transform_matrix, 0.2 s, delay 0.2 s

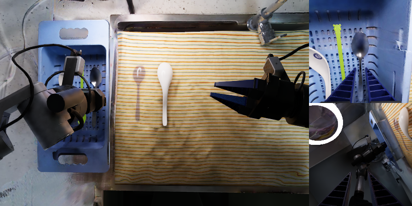R 348 -93 190, 26 97 0, -48 13 -87, 36. L 349 215 -6, 23 -13 -96, -4 -99 12, 22. Camera 296 2 870, 4 5 -100, 0 -100 -5
right matrix: 0.839 -0.479 0.257 0.348 -0.224 0.127 0.966 -0.093 -0.496 -0.868 -0.001 0.190; gripper: 0.036
left matrix: 0.972 -0.043 0.233 0.349 -0.014 -0.992 -0.128 0.215 0.236 0.122 -0.964 -0.006; gripper: 0.022

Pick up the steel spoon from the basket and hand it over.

right matrix: 0.839 -0.480 0.258 0.348 -0.224 0.128 0.966 -0.093 -0.497 -0.868 0.000 0.190; gripper: 0.038
left matrix: 0.971 -0.044 0.234 0.350 -0.014 -0.991 -0.130 0.215 0.238 0.123 -0.963 -0.006; gripper: 0.018
